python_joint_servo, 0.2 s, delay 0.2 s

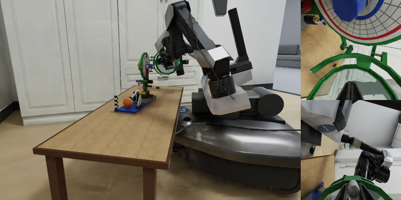R joints -4 132 -37 78 82 77, 168 -178 525, -7 100 1, 0 -1 100, 14. L joints -65 126 -49 -68 8 -90, 261 -132 522, 49 -81 -31, 37 -13 92, 0. Camera 76 1048 600, 21 -95 -25, -98 -21 0
right.servo_j([-0.078, 2.305, -0.652, 1.369, 1.425, 1.352])
right.gripper.move(0.014)
left.servo_j([-1.129, 2.196, -0.863, -1.185, 0.142, -1.569])
left.gripper.move(0.000)

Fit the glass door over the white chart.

right.servo_j([-0.075, 2.330, -0.658, 1.353, 1.425, 1.352])
right.gripper.move(0.000)
